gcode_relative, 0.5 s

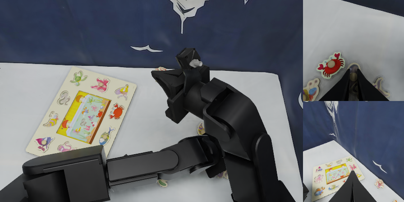R 398 -22 289, 62 74 -26, 76 -65 0, 0. L 334 -219 23, 28 -67 -69, -92 -39 0, 12. Camera 96 -21 747, 47 1 -88, 3 -100 0

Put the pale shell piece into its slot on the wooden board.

T2 G91 G1 X7.4 Y61.5 Z6.9 A1.8 B0.4 C10.1 S0.0
